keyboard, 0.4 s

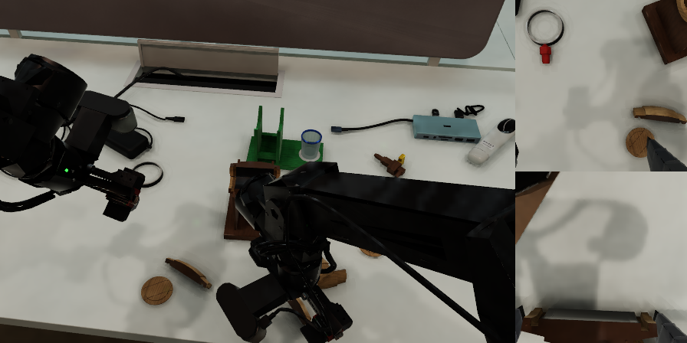R 56 598 303, 4 100 2, -50 1 87, 88. L -203 460 396, 20 88 42, 91 -1 -42, 87. Camera 611, 0 73 69, 100 0 0

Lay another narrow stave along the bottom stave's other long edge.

R> a1 r5 w1 x20 L> a11 s2 q1
